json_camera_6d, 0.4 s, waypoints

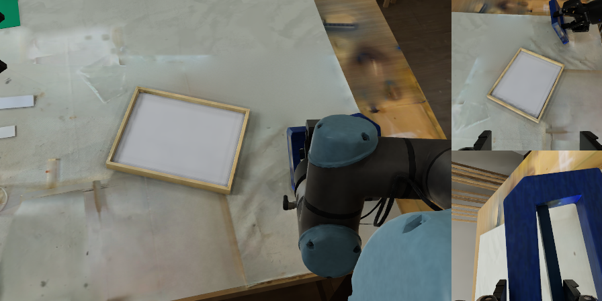R 151 -14 937, 7 -45 89, 6 89 45, 59. L -305 -142 727, 47 36 80, 25 82 -51, 87. Camera 872, 5 -53 -84
{"right": {"position": [0.151, -0.014, 0.937], "rotation": [0.996, -0.024, -0.087, 0.061, 0.893, 0.445], "gripper": 0.059}, "left": {"position": [-0.305, -0.142, 0.727], "rotation": [0.844, -0.445, -0.301, 0.251, 0.822, -0.512], "gripper": 0.087}}

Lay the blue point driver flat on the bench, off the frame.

{"right": {"position": [0.141, -0.028, 0.975], "rotation": [0.981, -0.145, -0.131, 0.151, 0.988, 0.040], "gripper": 0.059}, "left": {"position": [-0.305, -0.142, 0.727], "rotation": [0.844, -0.443, -0.301, 0.249, 0.822, -0.512], "gripper": 0.088}}
